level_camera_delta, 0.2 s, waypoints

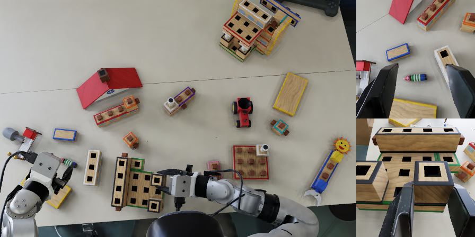R -45 866 119, -91 37 18, 10 -23 97, 31. L -284 803 154, 18 66 73, 90 20 -40, 51. Camera 950, 0 95 31, 100 0 0

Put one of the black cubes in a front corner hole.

R500461513521493496486 L500490503510518517501
